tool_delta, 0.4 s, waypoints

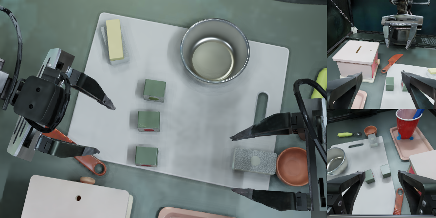R -95 623 132, 79 57 -23, -35 11 -93, 59. L 96 572 72, -96 26 2, 2 -1 100, 59. Camera 778, -1 97 25, 100 1 0

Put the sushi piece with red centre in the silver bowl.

R497499516500486474500
